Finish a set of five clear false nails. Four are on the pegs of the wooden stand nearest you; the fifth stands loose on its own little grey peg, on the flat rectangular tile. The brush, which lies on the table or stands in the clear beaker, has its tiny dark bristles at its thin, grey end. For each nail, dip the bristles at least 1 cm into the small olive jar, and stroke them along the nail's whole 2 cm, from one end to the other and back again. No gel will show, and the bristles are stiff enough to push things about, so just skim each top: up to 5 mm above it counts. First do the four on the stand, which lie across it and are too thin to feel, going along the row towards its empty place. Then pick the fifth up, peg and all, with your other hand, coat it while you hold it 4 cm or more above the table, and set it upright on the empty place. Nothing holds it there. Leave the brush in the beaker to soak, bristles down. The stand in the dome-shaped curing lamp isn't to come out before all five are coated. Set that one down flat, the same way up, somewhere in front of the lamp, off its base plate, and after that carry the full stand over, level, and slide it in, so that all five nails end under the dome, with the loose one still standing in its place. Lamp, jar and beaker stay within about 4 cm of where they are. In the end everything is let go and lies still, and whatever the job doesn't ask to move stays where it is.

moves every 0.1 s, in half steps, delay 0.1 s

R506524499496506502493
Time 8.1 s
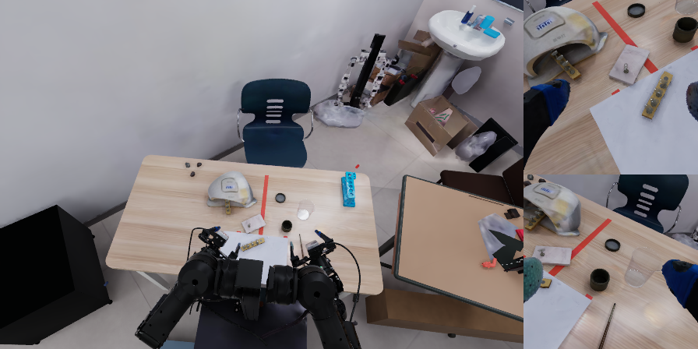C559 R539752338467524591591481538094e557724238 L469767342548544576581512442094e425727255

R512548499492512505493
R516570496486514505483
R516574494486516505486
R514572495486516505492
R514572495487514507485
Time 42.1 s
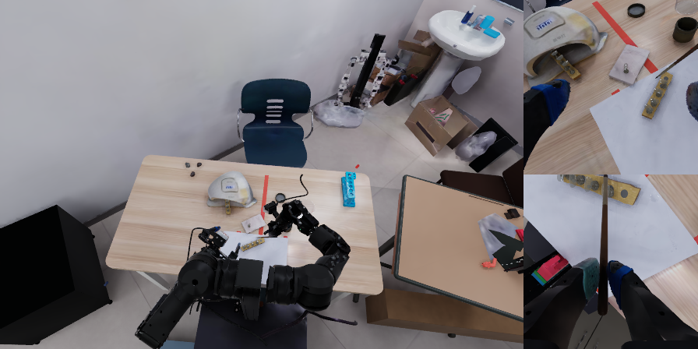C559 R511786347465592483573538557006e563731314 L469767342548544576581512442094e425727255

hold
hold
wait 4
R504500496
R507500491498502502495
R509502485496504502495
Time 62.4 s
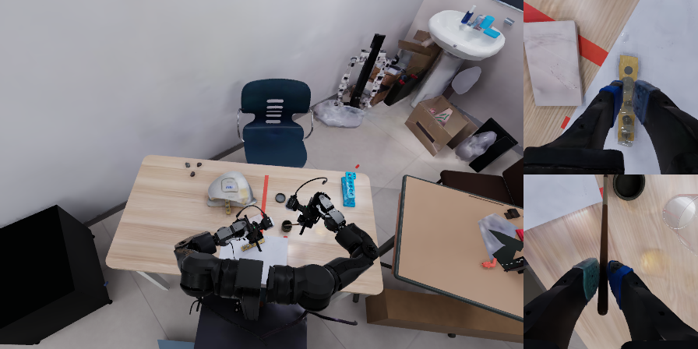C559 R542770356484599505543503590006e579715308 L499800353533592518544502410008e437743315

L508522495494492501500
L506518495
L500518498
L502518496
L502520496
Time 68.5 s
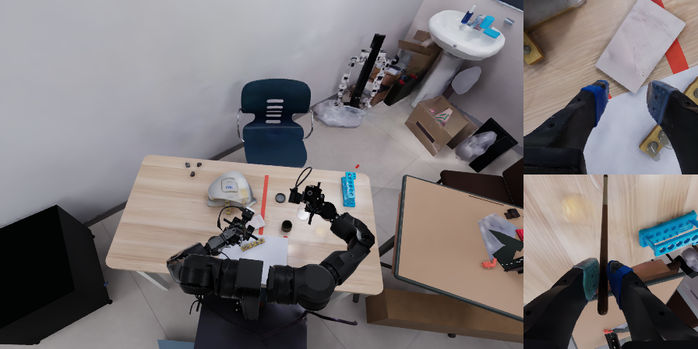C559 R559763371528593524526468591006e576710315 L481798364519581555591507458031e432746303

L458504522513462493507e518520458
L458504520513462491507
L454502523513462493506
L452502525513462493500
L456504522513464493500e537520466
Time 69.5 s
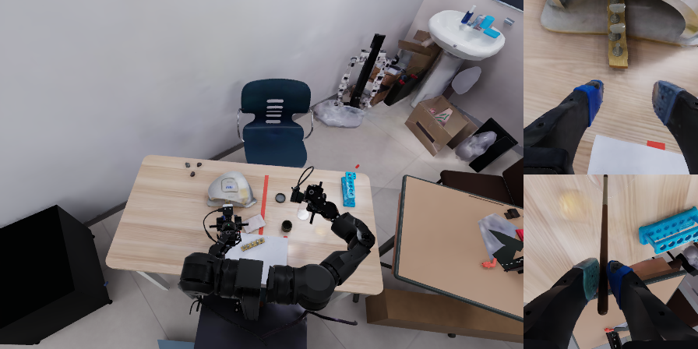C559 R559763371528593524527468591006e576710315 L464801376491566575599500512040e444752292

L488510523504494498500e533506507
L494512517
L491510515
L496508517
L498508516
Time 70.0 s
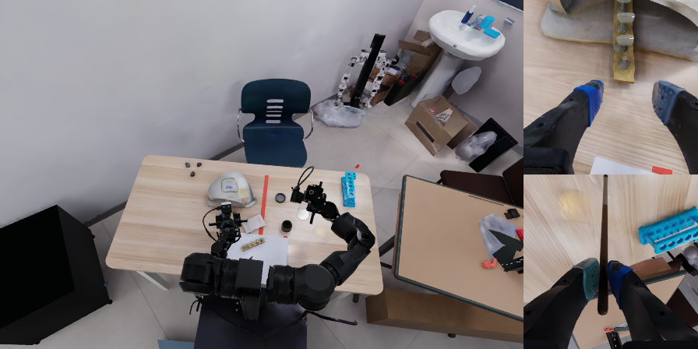C559 R559763371528593524527468591006e576710315 L462805380490565576599499514040e449753294

L495508515
L495504515
L497500510
L499498506
L498498504
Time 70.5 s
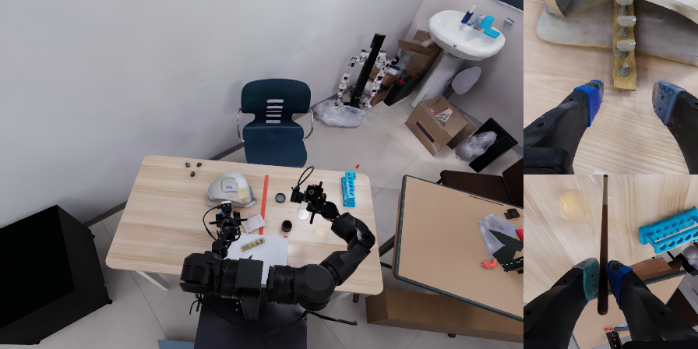C559 R559763371528593524527468591006e576710315 L462806382490565576599500514040e450753296

L498496504
L498496504
L498496504
L498496504
L498496504
L498496504
L498496504
L500496504
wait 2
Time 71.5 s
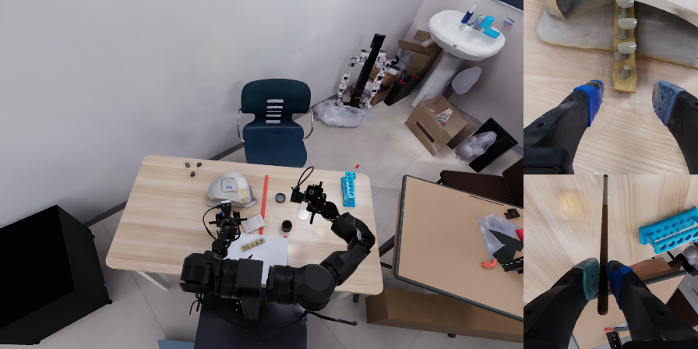C559 R559763371528593524527468591006e575711316 L462806382489564576599499515040e450753296

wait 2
R492528505
R485556510498500500495
R481574510
R485570514e467548511
R495544509e476540504
R493538507 L499508506
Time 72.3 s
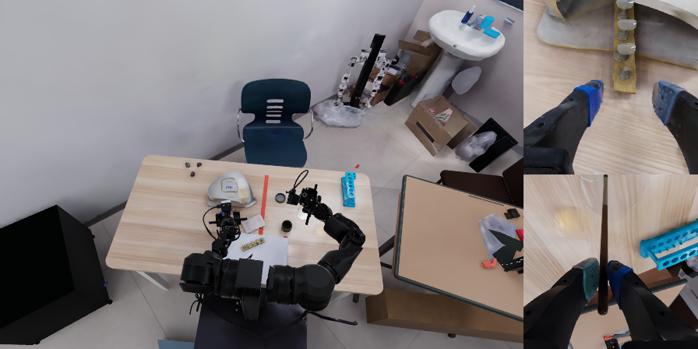C559 R557776374529593523526469591006e571717318 L462806382489564576599499515040e450753297

R493538513 L497514512
R493532511 L495516513
R494530505 L495516511
R497524506e482522500 L497514508
R496522504e484524500 L497514506
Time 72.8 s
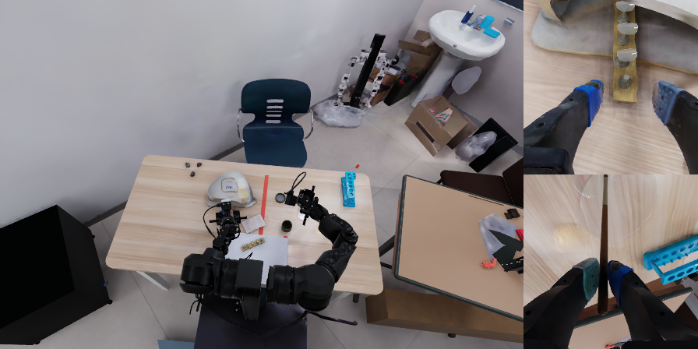C559 R556783378529592524526468591006e567721319 L461809385490564576599499515040e452753300

R494518503 L496510504
R496514502 L498510504
R494514505 L500508504
R494516505 L498510502
R494516503 L498510502
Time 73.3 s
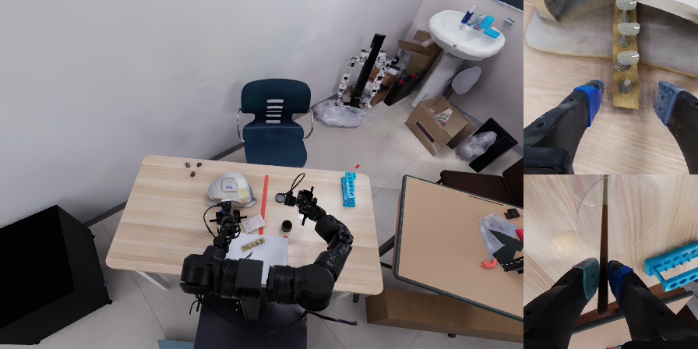C559 R556786379529593524527468591006e564723320 L461811386490564576599499515040e453753302

R498512500 L498508502
R498506498500498500514 L500504500498500500460
R498502498500498500507 L498502500498500500460
R498502498 L498500500500500500475
R496502498 L498500498500500502478
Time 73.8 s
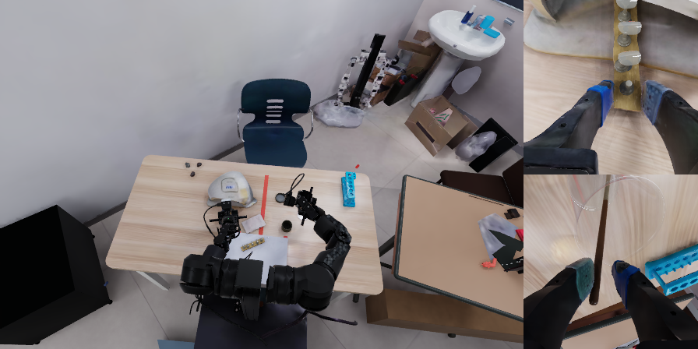C559 R556788380529593524527468591013e563724320 L461811387490565576599499515023e453752303

R496502498 L498502498500500502478
R496502498 L498502498498500500478
hold
R498502498500500500516
R498502498500500500516 L498502498
R498502498498500500509 L498502498
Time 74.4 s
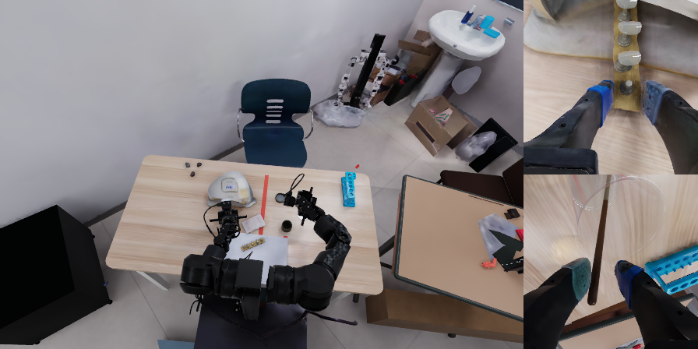C559 R555788379529593524527468591027e563724320 L461811387490565575599499515023e453752303

L498502498
L498502498
hold
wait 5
R498470498 L494496477500500502490
R496440496502500500500 L487490451498500504490
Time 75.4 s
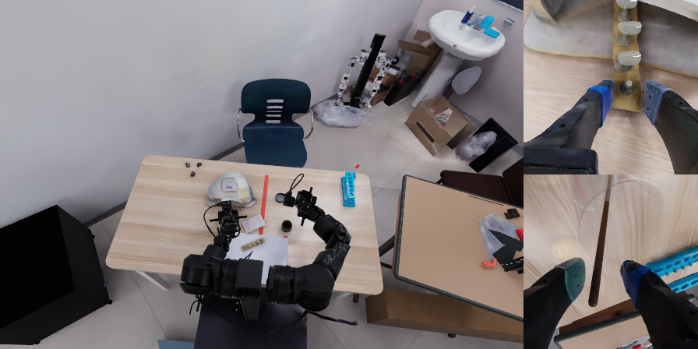C559 R555787378529593521527471592028e564723320 L462811386490565575599498515023e452753300

R487426493509502505500 L477492434
R486426485511506509500 L477490434502502500490
R489450487507504507500 L483490453
R496476478512510517500 L473488469504514500490
R498496462515516527500 L463490470506526499490
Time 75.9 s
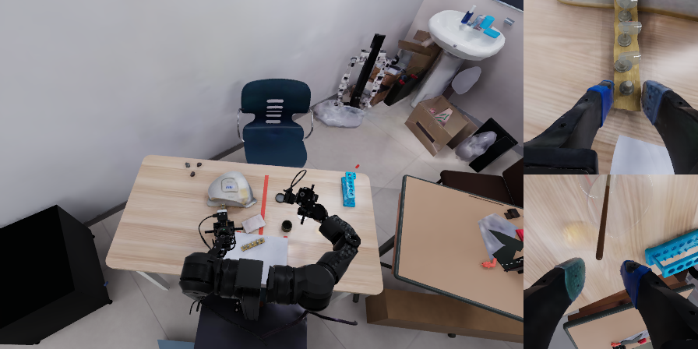C559 R552774375523594527534467588028e571720315 L458810372494567574600499510023e444752288

R506498455515520529500e552488441 L445490473506528501490
R500494458515518529500e546484441 L447494477502528502490
R504490459517518526500 L450498483502526502490
R506490459517518528500 L452506485502522502490
R504488461517518528500 L477520492502514500490
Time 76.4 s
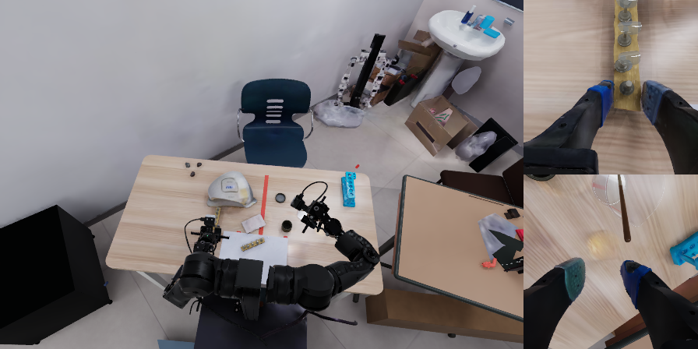C559 R554773364505593537557468575028e581717301 L445810366511566574599499486023e433748284

R506488461517520526500 L498526500
R504490459517518526500 L506514503502502500514
R506490459517518526500 L508504503502502500514
R506490459515520527500 L495482486500500500511
R508490459515520527500 L487458473500496500500
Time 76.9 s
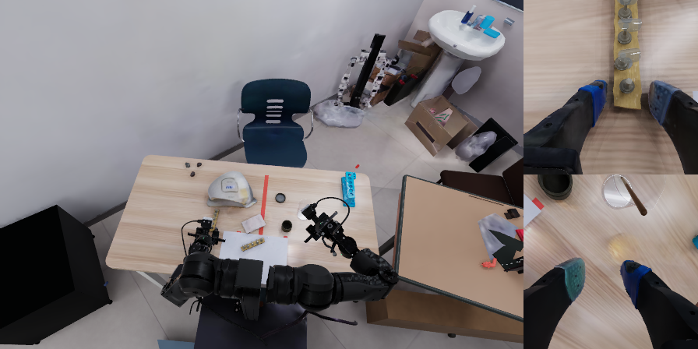C559 R556771355490586550577475559028e588708285 L445813365513566574599499483035e430746283

R508490457515518527500 L500448464502508500500
R509496453515518525500 L521448464504522500500
R508498455513518525500 L541468466504534498500
R506496459513518525500 L549484469504540498500
R505494469510514517500 L547494469504540498500
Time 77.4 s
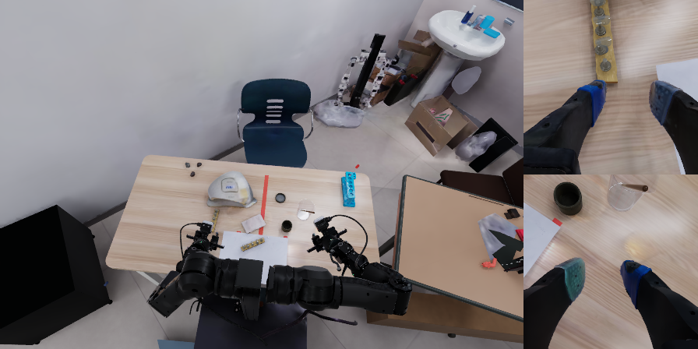C559 R557769346480573565590488541028e589697276 L449804356527566570594499465035e424740277

R504496476507510511500 L545496469502540498500
R501496488505504508500 L544492476502538500500
R501500494 L544488482504538500500
L544488480506538497500
L542490478504538498500
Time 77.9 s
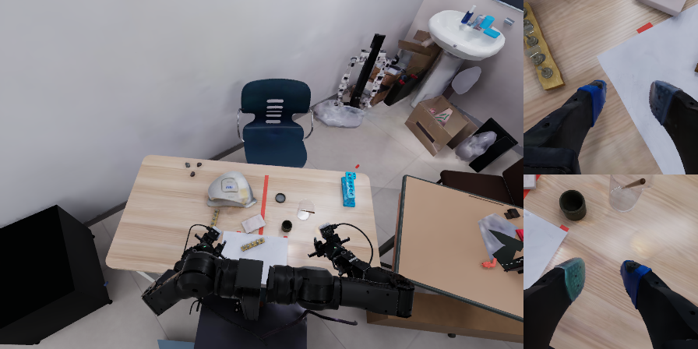C559 R558769343478570568592493538028e589693275 L460804349549565558577499436035e420737279

L539496472502538498500
L538496474502536498500
L538496474502536498500
L538494476502536498500
L538500482502530498500
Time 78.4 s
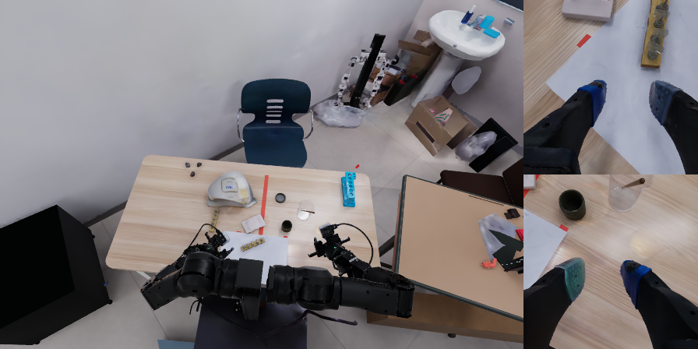C559 R558769343478570568592492537028e589693275 L470803342566565539552498414035e419737283

L535504488502524498500
L531506491502518496500
L525504493502512496500
L516508500
L513510505e502502520
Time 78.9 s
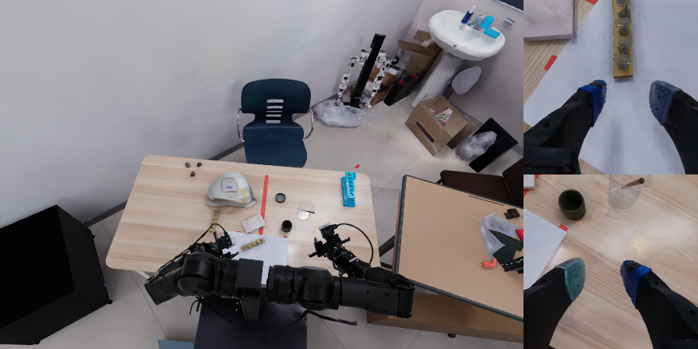C559 R558769342478570568592492537028e589693275 L476805340570565529539499408035e420738287

L513510507e500502520
L509510505
L505510508
L509510507
L511506505
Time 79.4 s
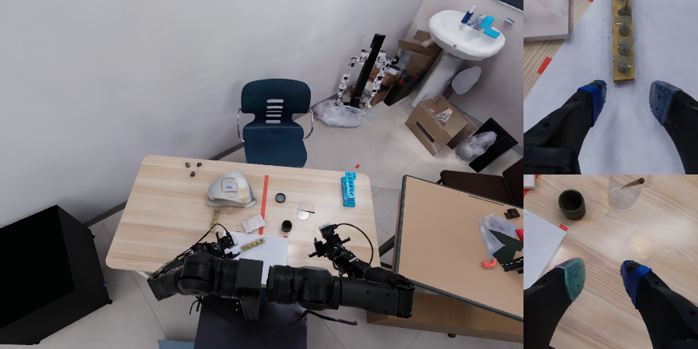C559 R558769342478570568592492537028e589693275 L478808341571565529539499408035e421740289

L506502503
L502498504
L504498504
L504498504
L504498502
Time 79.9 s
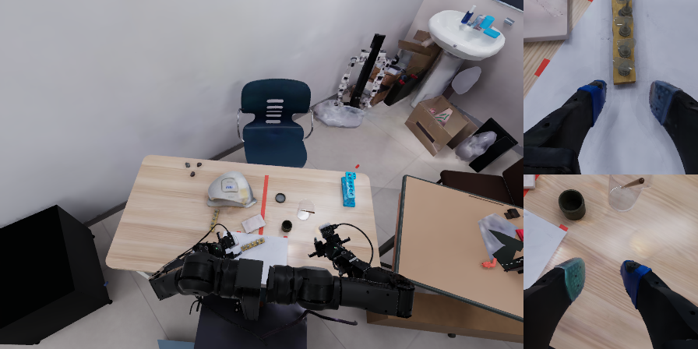C559 R558769342478570568592492537028e589693275 L478809341571565529539499408035e422741290

L504496502
L504496502
L504496502
L502496502
L502496502
hold
L509506505
L513510509
L513510509
L511510507
L509512505502498500500
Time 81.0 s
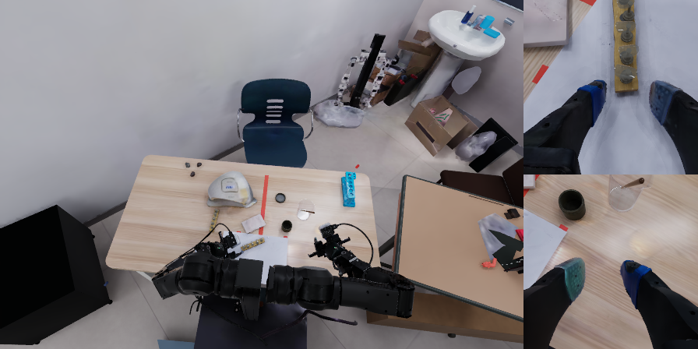C559 R558769342478570568592492537028e589693275 L480811343571564529539499408035e424742291

L510512503
L508512501e503502514
L506512503e504502518
L502508502500502500495
L498504502500500500495
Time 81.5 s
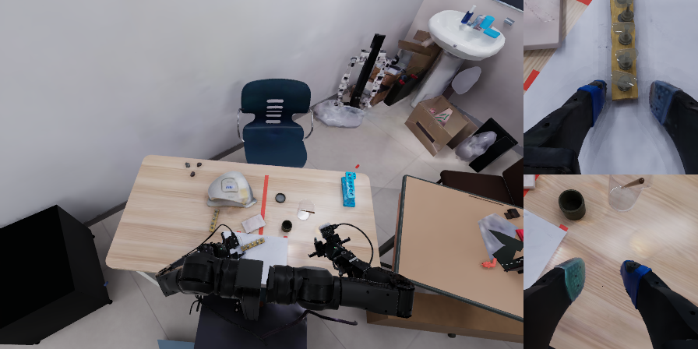C559 R558769342478570568592492537028e589693275 L482813343571564530539500408034e425743293

L500500502500500498490
L500500502500500498490
L502498500500500500490
L502498500500500500490
L502500500500500500490
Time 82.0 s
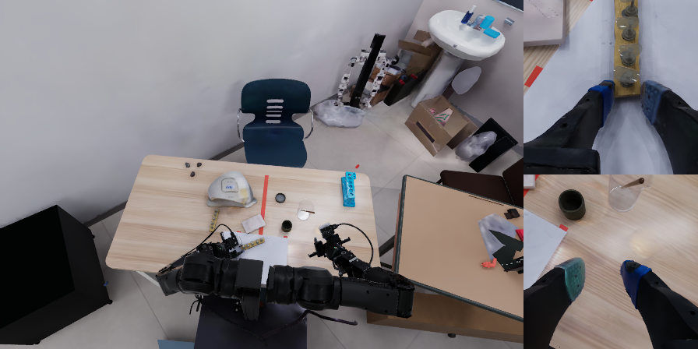C559 R558769342478570568592492537028e589693275 L481813344571564530539500408022e425743293

L502498500500500498495
L502500500500500498495
L502500500500500500495
L502498500500500498505
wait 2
L498484498498500500500
L494468497
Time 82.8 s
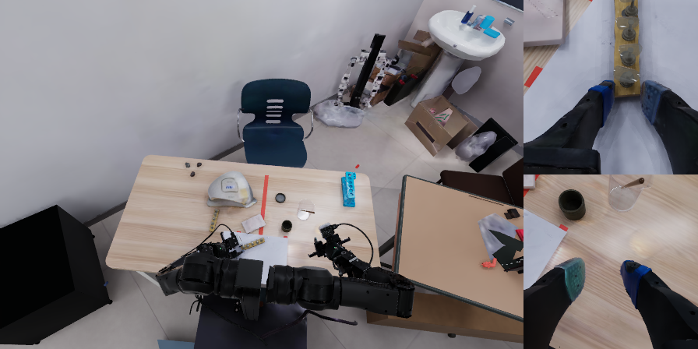C559 R558769342478570568592492537028e589693275 L482813343570564530540499408022e424742292

L490458505500492500500
L487460509500484500500
L488474517502476498500
L484490524502470498500
L480500524500468498500
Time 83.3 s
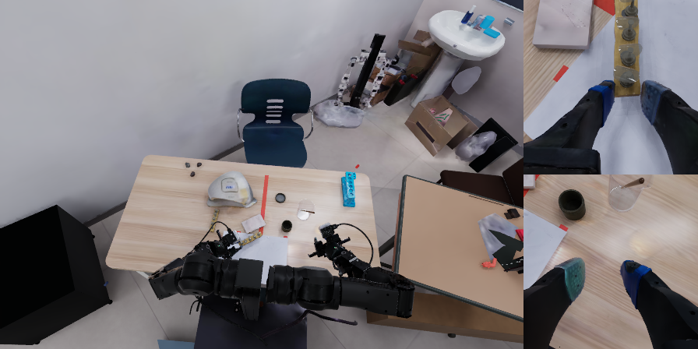C559 R558769342478570568592492537028e589693275 L477806347564565541554500416022e421740289

L478498524500468498500
L478498526500468498500
L478498526500468498500
L478498526502468498500
L478498524502468500500
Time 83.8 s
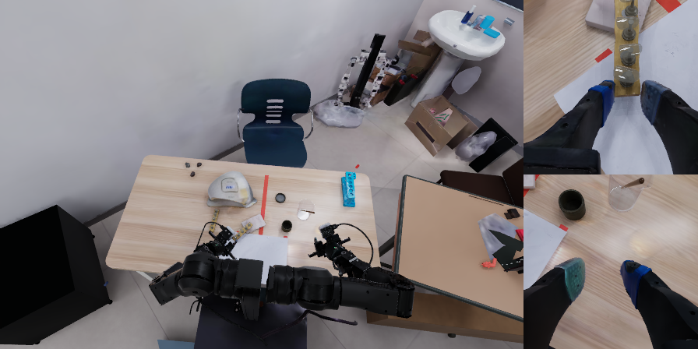C559 R558769342478570568592492537028e589693275 L470807353550565558576499435022e423741285

L476500524500466500500
L476500524500466498500
L474502525500466498500
L470504523498466500500
L473502527500468500500
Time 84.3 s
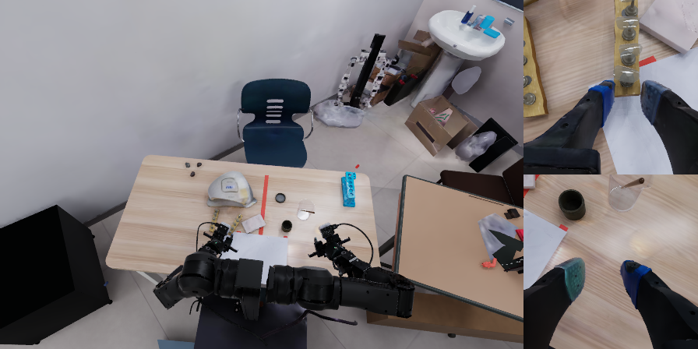C559 R558769342478570568592492537028e589693275 L464807359531565570592499460022e427744283

L475498531502468500500
L486498519502480500500
L486498519502482500500
L480500520502478500500
L484498520502480500500
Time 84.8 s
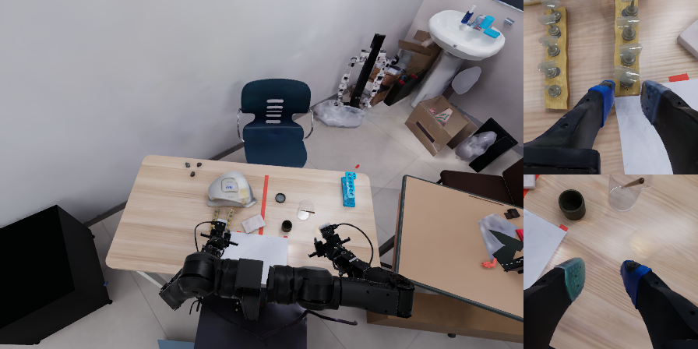C559 R558769342478570568592492537028e589693275 L459808363516564575598500480022e431747283

L492502517500488500500
L498504516500494500500
L498506516
L498506516502496500500
L500506516
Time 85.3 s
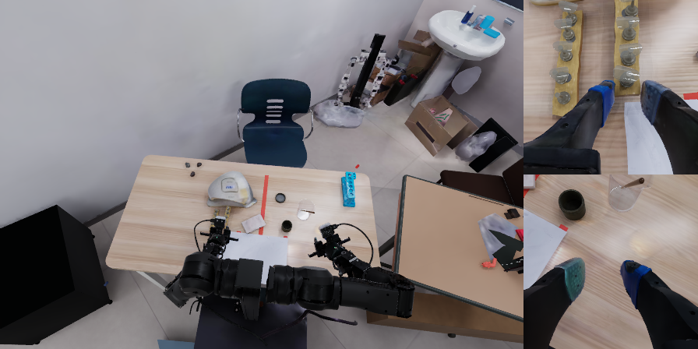C559 R558769342478570568592492537028e589693275 L458809366511565576599500486022e433748285

L503502514
L503500508
L502498504
hold
hold
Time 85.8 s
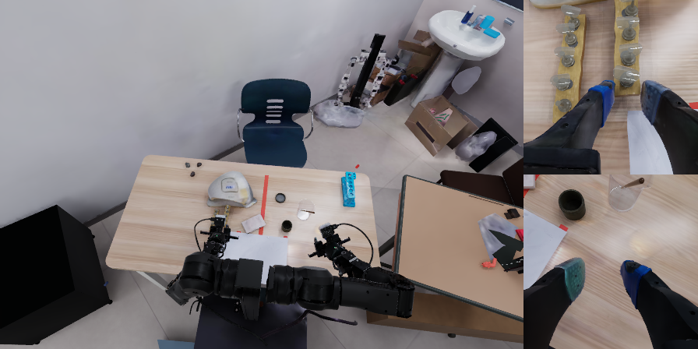C559 R558769342478570568592492537028e589693275 L458809367510564576599500486022e435749287

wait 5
L506502518500498500500
L511504533498498498500
L511502551
L506502560
L505502566
L505502566500500502500
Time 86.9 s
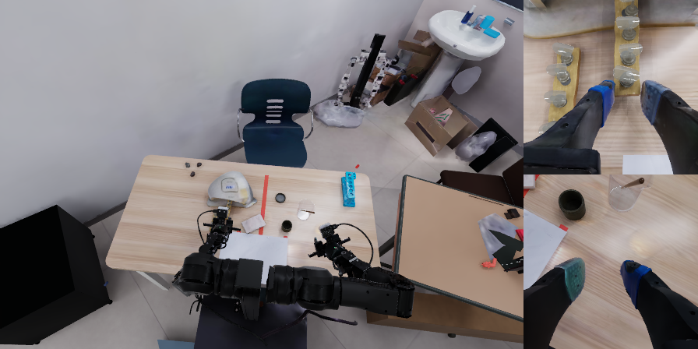C559 R558769342478570568592492537028e589693275 L460810380510564576599499487022e439750296

L504502564
L504502558
L502502540
L501504532
L499506528
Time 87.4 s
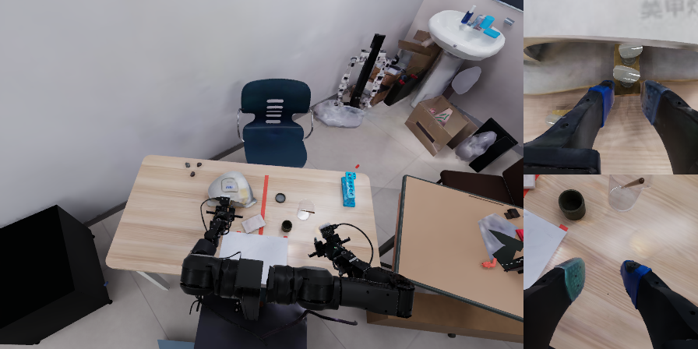C559 R558769342478570568592492537028e589693275 L461810393510564576599499487022e445749309

L501502528
L500502522
L500502516
L499502510
L499504510
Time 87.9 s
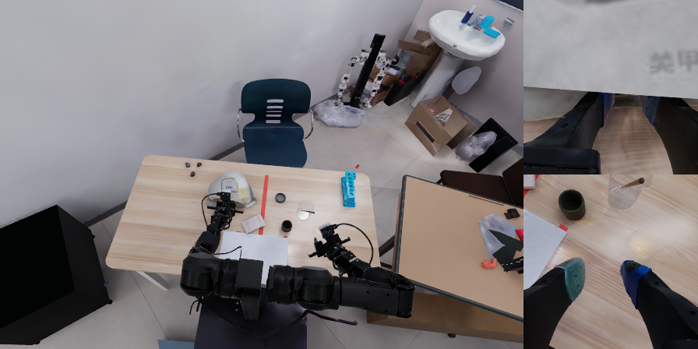C559 R558769342478570568592492537028e589693275 L462810398510564576599499488022e449747315

L501508510
L501508512
L499506508
L496506502
L496506500500498502500
